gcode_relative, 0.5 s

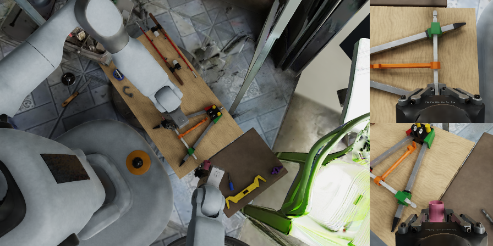R 404 -163 202, 29 34 -90, 56 -82 -13, 29. L 388 36 192, -6 -17 -98, -100 0 6, 7. Camera 279 -181 1424, 13 17 -98, 81 -58 0

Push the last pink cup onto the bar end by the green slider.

T1 G91 G1 X0.1 Y2.9 Z-1.3 A-9.3 B11.2 C-15.4 S0.0
T2 G91 G1 X0.0 Y0.0 Z0.0 A0.0 B0.0 C0.0 S0.0
